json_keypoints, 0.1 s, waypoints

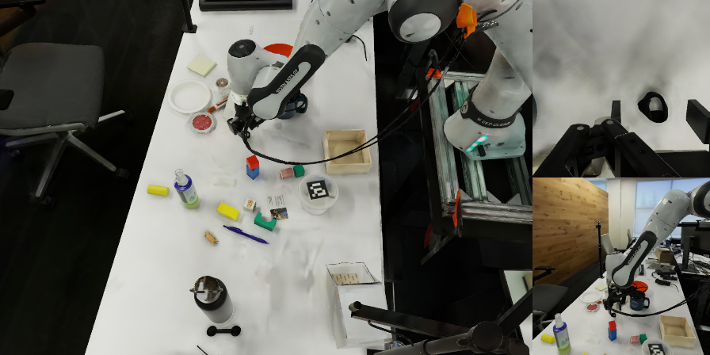R 651 -21 39, -2 0 -100, 68 74 -1, 63. Camera 520 697 1056, 5 -47 -88, -99 -11 1
{"arm": {"points": [653.1, -21.2, 158.7, 623.0, -51.1, 39.0, 679.1, 9.9, 38.4]}}

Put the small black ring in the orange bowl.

{"arm": {"points": [662.3, -22.7, 139.5, 634.0, -53.6, 19.6, 689.7, 7.9, 19.3]}}
